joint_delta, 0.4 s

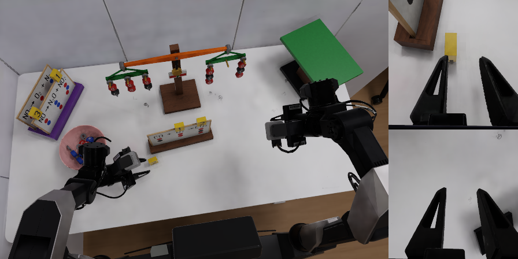R joints 6 96 -91 60 19 -84, 307 -243 201, 33 37 -87, 93 0 35, 31. L joints -14 103 -37 -10 -41 48, 284 146 53, 22 -74 -64, -96 -27 -2, 36. Camera 84 16 944, 32 -5 -95, -15 -99 0

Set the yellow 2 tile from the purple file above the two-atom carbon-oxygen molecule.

R500500500500500500501 L520524454556482538499
